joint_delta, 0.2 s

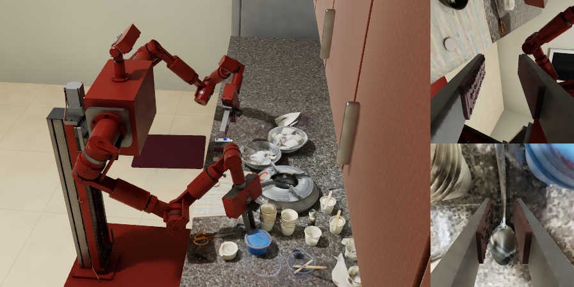R joints 149 -93 -102 -77 -2 123 38, 486 -270 23, 25 -14 -96, -49 -87 0, 18. L joints -130 -74 128 -112 -85 77 -56, 359 68 193, -15 -88 -44, -8 -43 90, 30. Camera 495 -1560 1254, -8 82 -56, 99 10 0

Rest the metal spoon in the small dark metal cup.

R500499500505499498501499
